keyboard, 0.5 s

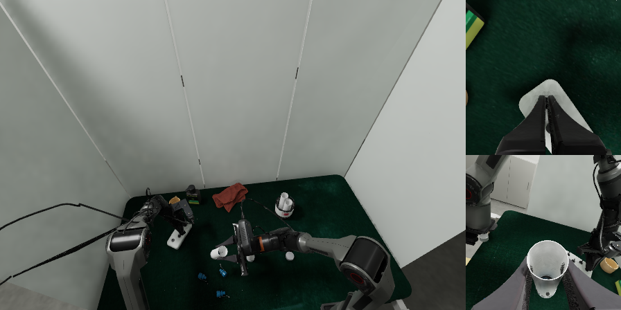R -65 750 272, -97 25 -9, -16 -31 94, 31. L -254 920 468, 30 94 17, 51 -1 -86, 2. Camera 975, -2 71 70, 100 3 0

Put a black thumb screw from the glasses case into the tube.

R> x31 L> d22 r57 s26 e1 j1 x2
